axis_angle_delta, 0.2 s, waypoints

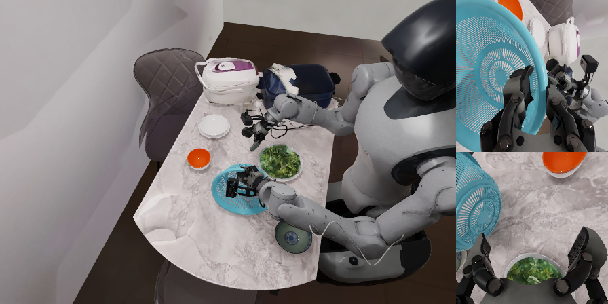R 471 -231 175, 72 29 -62, 12 -94 -31, 121. L 518 -43 255, 36 -82 -45, -16 -53 83, 10. Camera 644 505 1158, -7 -58 -81, -99 12 0

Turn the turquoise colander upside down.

right position: 0.7 0.0 -0.4; rotation: 0.92 0.37 -0.14 6.2
left position: 0.2 1.4 1.1; rotation: -0.94 0.28 0.20 19.1; gripper: 0.0
